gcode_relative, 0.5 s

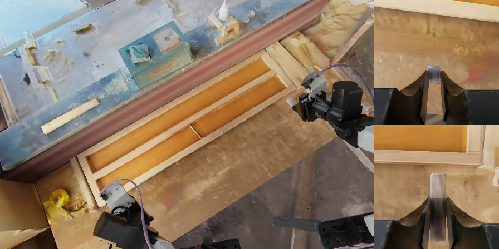R 423 -176 74, 73 31 -61, 39 -92 -1, 20. L 173 426 82, 52 28 -81, 46 -89 -1, 17. Camera 135 205 899, 34 1 -94, -18 -98 -8

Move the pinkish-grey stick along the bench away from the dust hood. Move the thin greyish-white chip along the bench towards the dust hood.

T1 G91 G1 X-13.7 Y29.6 Z-1.5 A0.1 B-0.1 C-3.0 S0.0
T2 G91 G1 X24.8 Y-55.3 Z-0.7 A-0.1 B0.2 C-3.0 S0.0
